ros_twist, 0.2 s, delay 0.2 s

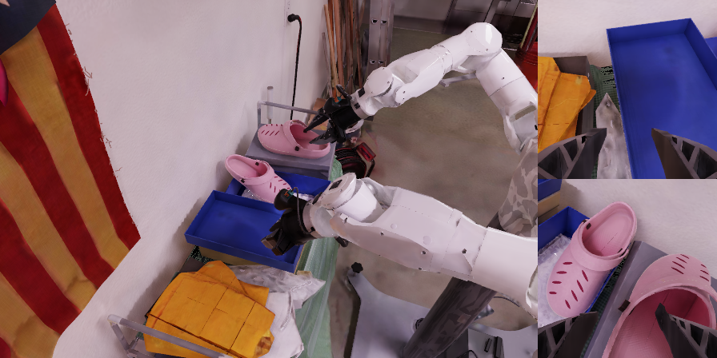R 578 -97 232, 71 9 -70, 42 -85 31, 51. L 576 300 238, 64 -14 -75, -21 -98 0, 41. Camera 421 763 889, 24 -68 -70, -94 -33 0

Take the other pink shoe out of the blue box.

right_twist: {linear: {x: 0.027, y: 0.061, z: -0.029}, angular: {x: -0.48, y: 0.07, z: 0.56}}
right_gripper: {position: 0.052}
left_twist: {linear: {x: 0.000, y: 0.000, z: 0.000}, angular: {x: 0.00, y: 0.00, z: 0.00}}
left_gripper: {position: 0.042}
